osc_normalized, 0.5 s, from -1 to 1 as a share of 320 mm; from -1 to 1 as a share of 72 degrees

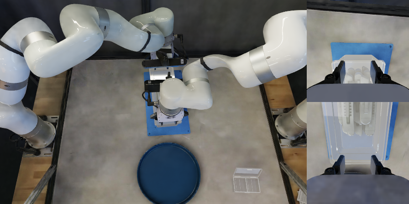R 13 -6 94, 4 0 -100, 5 -100 0, 49. L 282 12 93, -4 0 -100, 6 -100 0, 50. Camera -323 60 978, 43 -1 -90, -3 -100 -1

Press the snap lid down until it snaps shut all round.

[0.012, 0.002, -0.005, 0.000, 0.000, 0.000, -0.13, -0.011, -0.002, -0.006, 0.000, 0.000, 0.000, -0.14]
